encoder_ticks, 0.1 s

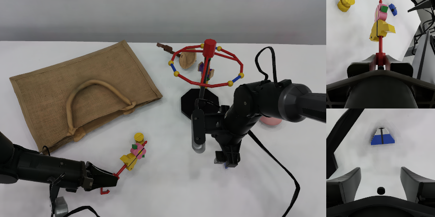R joints 22 111 -59 11 38 -72, 288 -111 86, 4 16 -99, -100 -3 -4, 66. L joints 7 122 -27 -85 56 -57, 204 148 68, 4 -84 -53, -49 -48 73, 18. Camera 4 1 698, 54 4 -84, 3 -100 -2
2296,3312,1372,2176,2484,1226,66,2133,3439,1735,1081,2681,1399,18

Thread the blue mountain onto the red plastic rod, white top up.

2271,3325,1374,2150,2502,1190,66,2133,3439,1735,1081,2681,1399,0
